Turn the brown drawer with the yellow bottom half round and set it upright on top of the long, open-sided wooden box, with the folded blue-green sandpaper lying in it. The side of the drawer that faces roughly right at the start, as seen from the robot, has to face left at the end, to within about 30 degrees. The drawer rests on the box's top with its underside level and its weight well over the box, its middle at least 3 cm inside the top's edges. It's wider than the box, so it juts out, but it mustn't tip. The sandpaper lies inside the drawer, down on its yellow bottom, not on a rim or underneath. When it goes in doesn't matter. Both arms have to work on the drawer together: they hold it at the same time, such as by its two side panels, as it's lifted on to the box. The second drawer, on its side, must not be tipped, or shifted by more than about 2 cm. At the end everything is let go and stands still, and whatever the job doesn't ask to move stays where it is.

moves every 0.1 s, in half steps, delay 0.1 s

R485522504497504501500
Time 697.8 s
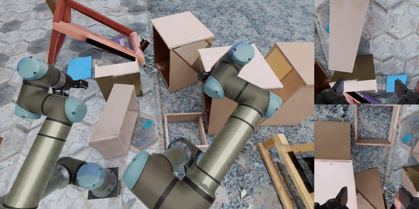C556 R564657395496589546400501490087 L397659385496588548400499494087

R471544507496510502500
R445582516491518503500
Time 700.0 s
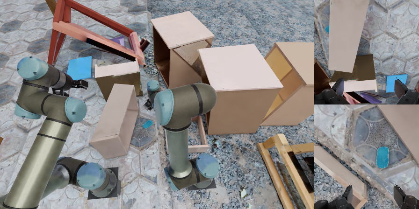C556 R493767414502600503430499571072 L397659385496588548400499494087

R447614514498506503500
R453610511
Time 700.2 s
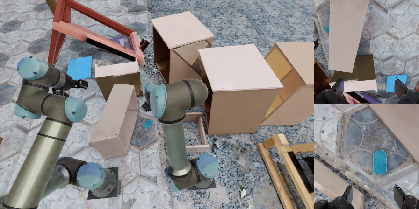C556 R486781416500600500435500576072 L397659385496588548400499494087

R453612511
R458612512
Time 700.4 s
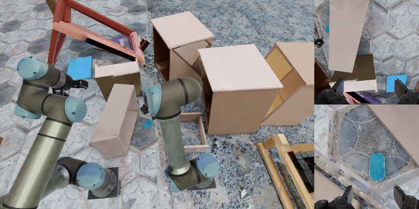C556 R483788417500600500434500575072 L397659385496588548400499494087

R459614510
R470594508
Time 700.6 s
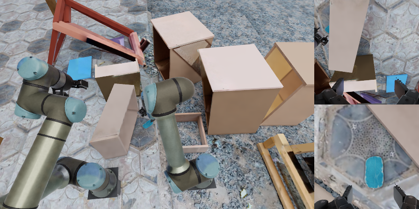C556 R479798418500600500434500575072 L397659385496588548400499494087

R475574505
R488538504
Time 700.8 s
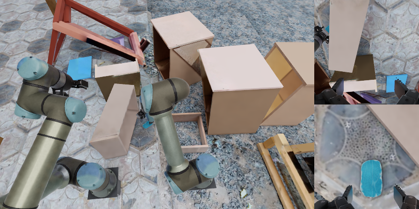C556 R475809419500600500434500575072 L397659385496588548400499494087

R493518500
hold
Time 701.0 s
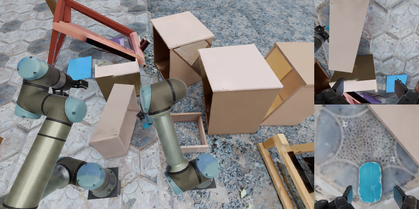C556 R474812419500600500434500575072 L397659385496588548400499494087

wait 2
R503518499
R506534499
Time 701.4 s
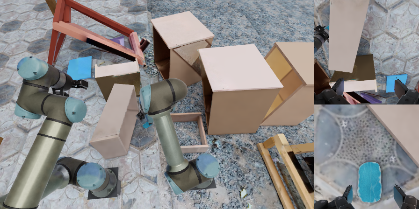C556 R474813419499600500434500575072 L397659385496588548400499494087

R506548499
R504548501
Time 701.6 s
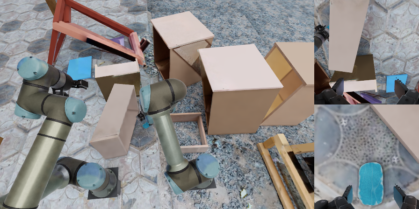C556 R475816419500600500434500575072 L397659385496588548400499494087

R502542501
R502534501
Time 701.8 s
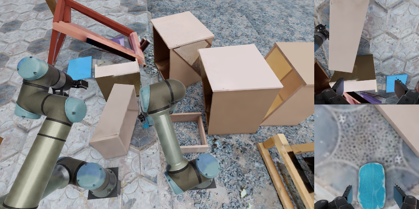C556 R475820418500600500434500575072 L397659385496588548400499494087

R501522503
R502518501
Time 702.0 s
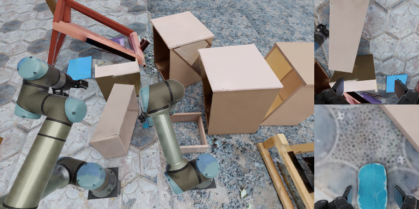C556 R475823418500600500434500575072 L397659385496588548400499494087

R501510503
R499504502
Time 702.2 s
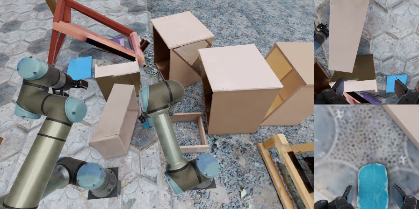C556 R475825418500600500434500575072 L397659385496588548400499494087

hold
hold
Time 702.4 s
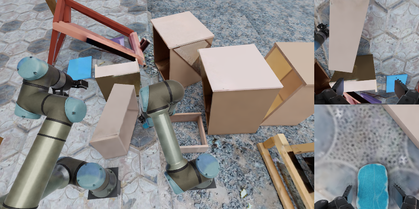C556 R475825419499600500434500575072 L397659385496588548400499494087

hold
R500500500500502500471
R500500500500502500471
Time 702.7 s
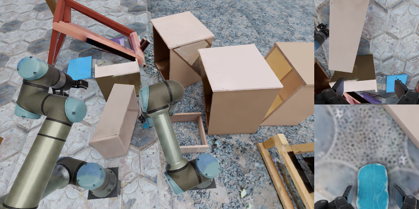C556 R475825419499600500434500576072 L397659385496588548400499494087

R500500500500500500472
R500500500500500500488
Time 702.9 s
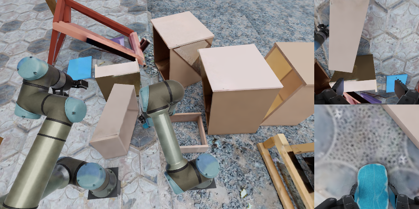C556 R475825419499600500435500576049 L397659385496588548400499494087

R500484500
R500470500
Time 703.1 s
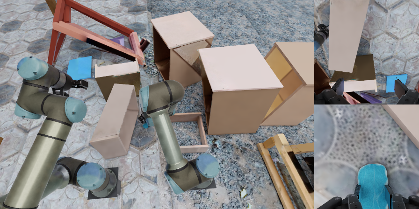C556 R475825419500600500435500576043 L397659385496588548400499494087

R503450499
R504442501
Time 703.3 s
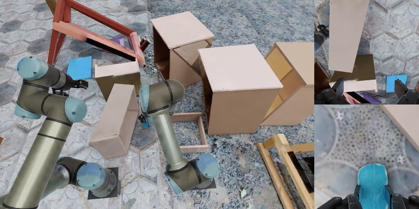C556 R475822419500600500435500576043 L397659385496588548400499494087

R507440500
R510446500
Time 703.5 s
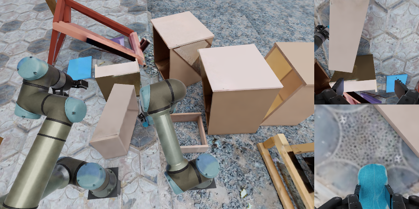C556 R475817418500600500435500576043 L397659385496588548400499494087

R508468498
R504484501
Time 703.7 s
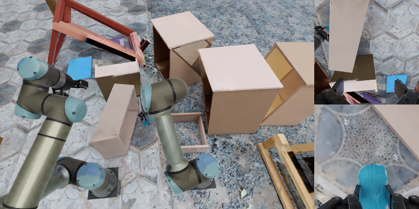C556 R476812418500600500435500576043 L397659385496588548400499494087

hold
hold
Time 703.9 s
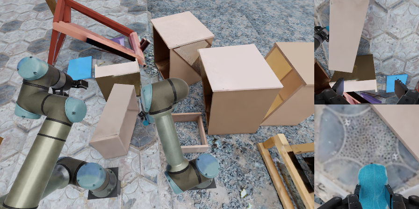C556 R476811418500600500435500576043 L397659385496588548400499494087

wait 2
R520482492500498500500 L518512505499506502500
R540468484497496501500 L534526511496512502500
R573440468496492502500 L564548520494522505500
